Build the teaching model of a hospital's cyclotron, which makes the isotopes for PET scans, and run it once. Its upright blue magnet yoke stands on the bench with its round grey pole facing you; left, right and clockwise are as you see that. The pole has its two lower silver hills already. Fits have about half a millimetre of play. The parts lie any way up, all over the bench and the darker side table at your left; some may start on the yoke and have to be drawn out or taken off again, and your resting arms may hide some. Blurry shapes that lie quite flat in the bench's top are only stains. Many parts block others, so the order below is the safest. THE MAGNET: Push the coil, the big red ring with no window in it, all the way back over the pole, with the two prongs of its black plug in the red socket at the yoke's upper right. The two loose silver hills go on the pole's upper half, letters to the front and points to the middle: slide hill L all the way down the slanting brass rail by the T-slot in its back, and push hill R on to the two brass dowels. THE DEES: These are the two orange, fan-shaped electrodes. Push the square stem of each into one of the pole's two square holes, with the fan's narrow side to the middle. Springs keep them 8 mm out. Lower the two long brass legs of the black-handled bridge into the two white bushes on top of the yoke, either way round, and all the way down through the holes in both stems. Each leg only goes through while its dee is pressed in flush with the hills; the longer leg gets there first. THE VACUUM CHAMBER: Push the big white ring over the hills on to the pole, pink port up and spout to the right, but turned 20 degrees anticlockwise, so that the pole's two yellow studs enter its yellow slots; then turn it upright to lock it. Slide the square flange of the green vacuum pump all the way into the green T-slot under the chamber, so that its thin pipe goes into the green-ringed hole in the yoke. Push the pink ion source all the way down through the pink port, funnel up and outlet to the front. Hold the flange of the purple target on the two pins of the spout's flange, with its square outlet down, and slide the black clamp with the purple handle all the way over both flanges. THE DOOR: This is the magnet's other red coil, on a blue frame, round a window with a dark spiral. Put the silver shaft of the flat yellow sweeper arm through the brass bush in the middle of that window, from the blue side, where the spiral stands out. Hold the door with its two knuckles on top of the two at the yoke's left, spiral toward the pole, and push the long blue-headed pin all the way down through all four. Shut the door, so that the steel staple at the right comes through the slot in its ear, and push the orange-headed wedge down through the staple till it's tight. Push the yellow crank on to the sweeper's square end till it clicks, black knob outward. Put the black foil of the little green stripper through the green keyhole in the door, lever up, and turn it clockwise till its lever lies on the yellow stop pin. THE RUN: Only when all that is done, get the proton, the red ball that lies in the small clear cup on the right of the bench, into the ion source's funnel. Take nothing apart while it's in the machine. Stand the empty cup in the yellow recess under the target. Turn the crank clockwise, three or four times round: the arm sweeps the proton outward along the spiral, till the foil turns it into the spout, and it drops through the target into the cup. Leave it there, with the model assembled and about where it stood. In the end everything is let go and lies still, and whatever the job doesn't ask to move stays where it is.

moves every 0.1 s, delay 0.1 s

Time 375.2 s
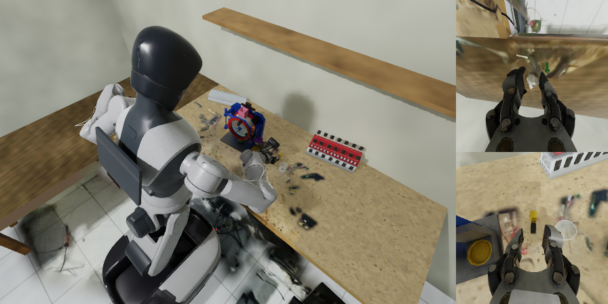C550 R575771472570548553560501420040e537709365 L335761538505599514436514425026e336701451

L473505503492491500500
L485502502496495500500e493484514
L490506502498496500500e494488509
L488510500497497502500
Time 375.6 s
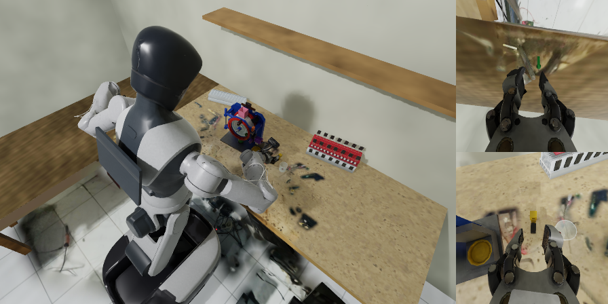C550 R575771472570548553560501420040e537709365 L326762539503600506444507417026e333696458

L490511501497496502500
L494508503498497501500
L495506502
L495505501499498501500
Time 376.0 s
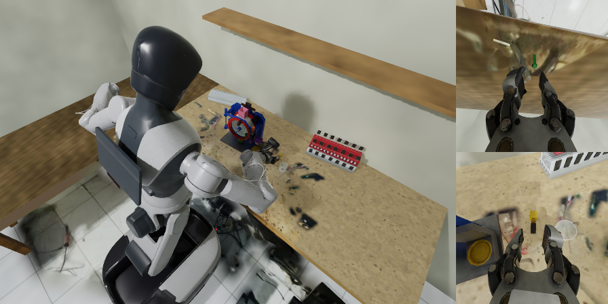C550 R575771472570548553560501420040e537709365 L323766539501600503448503415026e334695461

L495505501
L495505502499498500500
L495505502
L497503502
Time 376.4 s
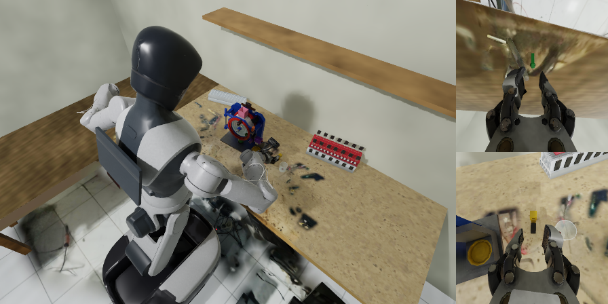C550 R575771472570548553560501420040e537709365 L320768540500600502450501413026e334695463

hold
hold
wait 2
R506504505500501500500 L501508500500500501500
R512508509 L501517499
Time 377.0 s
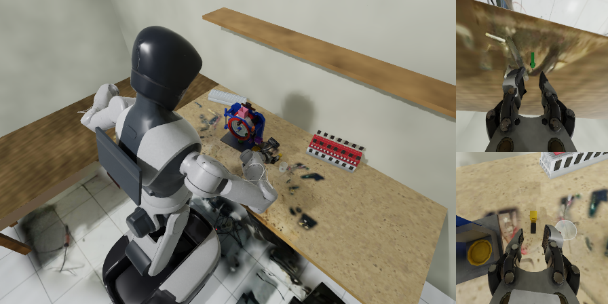C550 R576771472570548552559501420040e537709366 L320769540500600502450501413026e335695464

R513508510500502499500 L501520497
R511507508 L501516498500501500500
R508505508 L501513499
R506502505 L500508499
